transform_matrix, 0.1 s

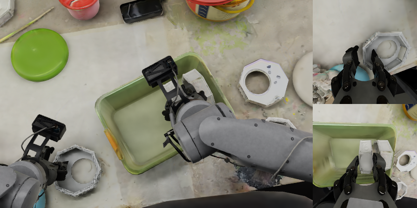R 430 -47 114, 50 12 -86, 40 -91 11, 38. L 318 259 25, 31 -15 -94, -43 -90 0, 34. Camera 188 24 1027, 25 -2 -97, -8 -100 0
right matrix: 0.769 0.404 0.496 0.430 0.402 -0.908 0.118 -0.047 0.498 0.109 -0.860 0.114; gripper: 0.038
left matrix: 0.847 -0.428 0.314 0.318 -0.400 -0.904 -0.152 0.259 0.349 0.004 -0.937 0.025; gripper: 0.034

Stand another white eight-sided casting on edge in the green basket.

right matrix: 0.770 0.402 0.495 0.433 0.399 -0.909 0.118 -0.054 0.497 0.107 -0.861 0.111; gripper: 0.000
left matrix: 0.847 -0.429 0.315 0.318 -0.401 -0.903 -0.154 0.259 0.350 0.004 -0.937 0.025; gripper: 0.030
